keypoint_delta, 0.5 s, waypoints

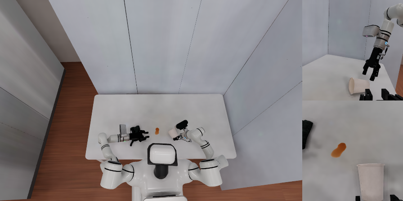R 204 1315 391, -24 95 21, 84 9 53, 60. L -40 1235 382, 95 24 18, 21 -11 -97, 28. Camera 1398, -1 88 48, 100 1 0

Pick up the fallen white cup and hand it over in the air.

R489552511494498502504501503 L500500500501499496499500504
